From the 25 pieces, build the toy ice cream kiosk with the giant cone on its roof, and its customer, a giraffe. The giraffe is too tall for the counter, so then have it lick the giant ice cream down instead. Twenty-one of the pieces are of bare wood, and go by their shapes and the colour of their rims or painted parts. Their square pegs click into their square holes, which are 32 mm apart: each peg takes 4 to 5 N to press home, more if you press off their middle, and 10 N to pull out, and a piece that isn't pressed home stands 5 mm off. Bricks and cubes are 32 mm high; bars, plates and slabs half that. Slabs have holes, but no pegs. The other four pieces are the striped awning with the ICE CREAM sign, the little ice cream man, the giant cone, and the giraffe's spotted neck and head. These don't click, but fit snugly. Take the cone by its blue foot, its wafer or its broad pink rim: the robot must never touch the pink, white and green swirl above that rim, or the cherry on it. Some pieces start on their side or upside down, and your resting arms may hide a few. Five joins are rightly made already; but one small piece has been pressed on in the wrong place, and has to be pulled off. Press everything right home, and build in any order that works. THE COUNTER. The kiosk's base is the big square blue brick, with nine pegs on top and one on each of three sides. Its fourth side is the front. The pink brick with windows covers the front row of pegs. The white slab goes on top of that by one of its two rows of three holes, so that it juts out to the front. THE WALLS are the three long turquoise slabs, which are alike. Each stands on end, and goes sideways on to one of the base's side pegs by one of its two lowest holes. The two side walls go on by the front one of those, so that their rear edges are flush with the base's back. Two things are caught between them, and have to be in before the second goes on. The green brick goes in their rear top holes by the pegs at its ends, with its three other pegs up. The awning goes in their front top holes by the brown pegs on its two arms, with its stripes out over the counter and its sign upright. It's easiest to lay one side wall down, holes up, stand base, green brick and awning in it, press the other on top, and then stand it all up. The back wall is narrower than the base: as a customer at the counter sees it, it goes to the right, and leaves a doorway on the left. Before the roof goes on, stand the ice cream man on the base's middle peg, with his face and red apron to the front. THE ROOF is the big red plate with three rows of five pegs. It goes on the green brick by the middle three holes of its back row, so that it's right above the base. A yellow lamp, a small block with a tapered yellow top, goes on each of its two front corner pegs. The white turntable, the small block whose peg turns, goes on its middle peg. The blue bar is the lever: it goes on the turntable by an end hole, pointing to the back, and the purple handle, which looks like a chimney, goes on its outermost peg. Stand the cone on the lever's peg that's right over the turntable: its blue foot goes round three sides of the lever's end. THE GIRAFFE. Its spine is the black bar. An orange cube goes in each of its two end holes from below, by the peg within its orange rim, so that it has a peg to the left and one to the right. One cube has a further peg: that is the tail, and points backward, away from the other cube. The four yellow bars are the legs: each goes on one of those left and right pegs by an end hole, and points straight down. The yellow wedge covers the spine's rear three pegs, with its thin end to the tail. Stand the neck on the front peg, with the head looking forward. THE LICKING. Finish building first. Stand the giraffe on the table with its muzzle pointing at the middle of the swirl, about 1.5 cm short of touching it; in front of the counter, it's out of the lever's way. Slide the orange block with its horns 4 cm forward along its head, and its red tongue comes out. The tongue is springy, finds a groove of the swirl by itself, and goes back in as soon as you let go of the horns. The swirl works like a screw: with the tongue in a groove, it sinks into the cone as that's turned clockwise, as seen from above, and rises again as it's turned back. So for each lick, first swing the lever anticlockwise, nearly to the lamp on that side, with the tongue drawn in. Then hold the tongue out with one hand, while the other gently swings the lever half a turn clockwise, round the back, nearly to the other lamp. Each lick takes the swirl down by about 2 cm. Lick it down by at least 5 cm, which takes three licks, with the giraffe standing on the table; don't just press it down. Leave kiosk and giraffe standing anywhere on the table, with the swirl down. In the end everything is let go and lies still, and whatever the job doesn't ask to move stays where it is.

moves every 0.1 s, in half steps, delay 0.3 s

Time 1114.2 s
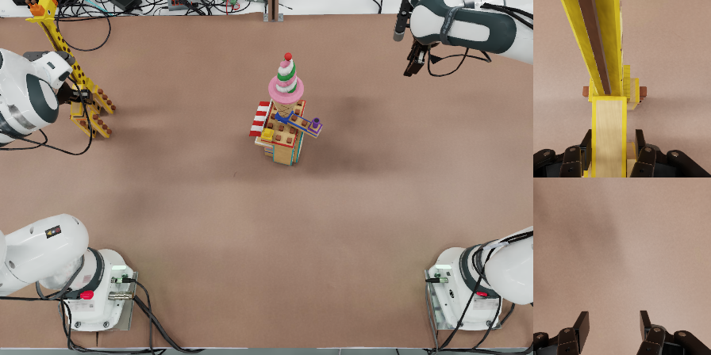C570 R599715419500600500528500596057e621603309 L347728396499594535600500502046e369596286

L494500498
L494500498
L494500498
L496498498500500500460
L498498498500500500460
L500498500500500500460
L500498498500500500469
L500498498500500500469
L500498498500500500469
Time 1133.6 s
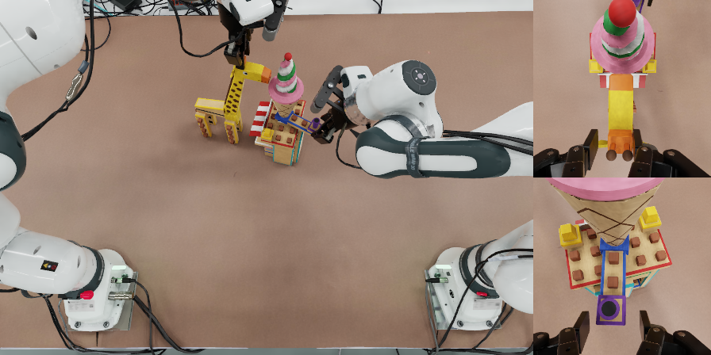C570 R528710365464591521546498589056e625595280 L478665385499600499474498403040e390605306

R489522534496464502500 L494500492502500498466
R487520536494464502500 L494500492502500498471
R483516538494464502500 L494500492502500498472
R481514538494462502500 L494500492502500498475
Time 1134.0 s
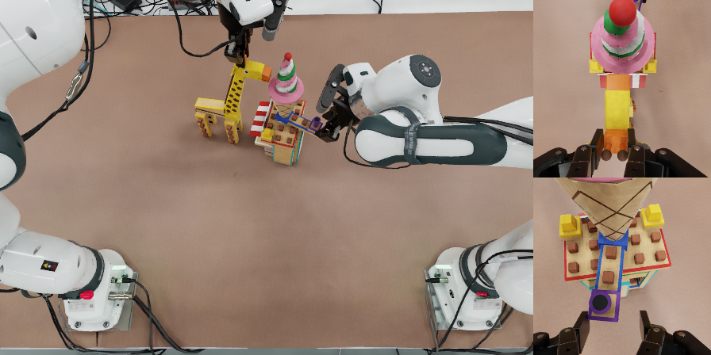C570 R531712368461591516534498594056e624595283 L478665385499600499474498403028e390605306

R479512540496462502500 L494500494502500496475
R477512542496462504500 L496500496502500498475
R477512544496462504500 L496500498
R477512546496462504500
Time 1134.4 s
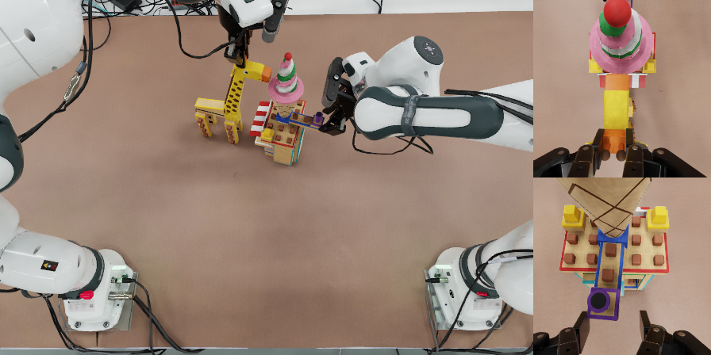C570 R532712372460591507517500599056e622596287 L478665384499600500474499403026e389604305

R477512546494462502500
R475514546494464504500
R473514546496464504500
R471514546496464504500
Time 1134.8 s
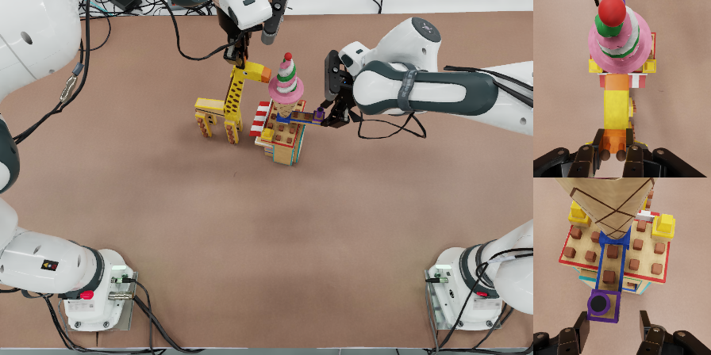C570 R532712376459591499499501600056e619597291 L478665383499600500474500403026e389604303

R469514544496466504500
R469514542496466504500
R469514542496466502500
R471514540496466502500
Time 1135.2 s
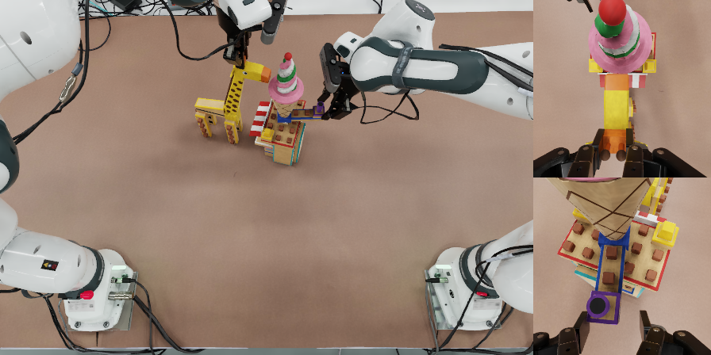C570 R531712381460591491484503599056e616599297 L477665384499600500475500403026e389604303

R473516540498466502500
R473516540498466500500
R473518538498468500500
R473516536498468500500
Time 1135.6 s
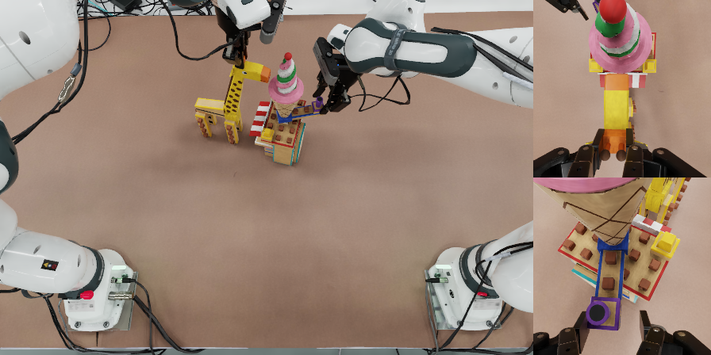C570 R529712385462591484470504595056e612602302 L477665384500600500475500403026e389604303

R471518534498468500500
R471518534498468502500
R471518532498470502500
R471518532498470502500
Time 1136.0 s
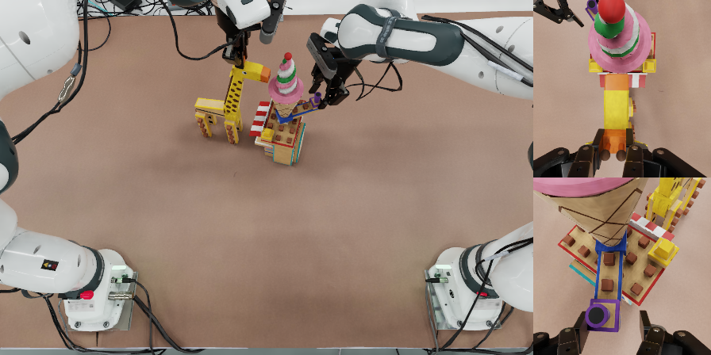C570 R527712388465591478458505591056e609605308 L477665384500600500474500403026e389604303

R470518530498470500500
R470516528498470502500
R468516525498470502500
R468518523498470502500
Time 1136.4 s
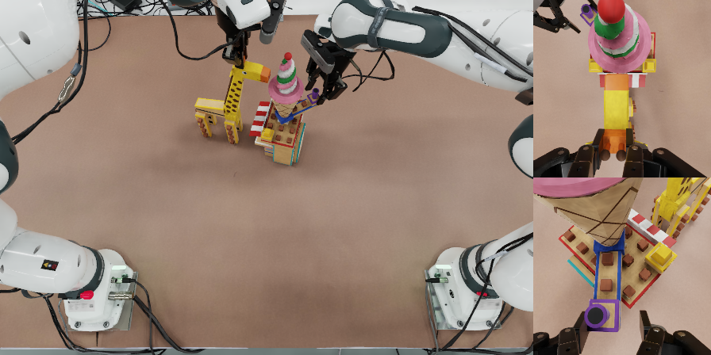C570 R525712391468591474448506585056e606609312 L477665384500600500474500403026e389604303

R468518523496470502500
R466518521496470502500
R466518521496472502500
R466520521498472502500
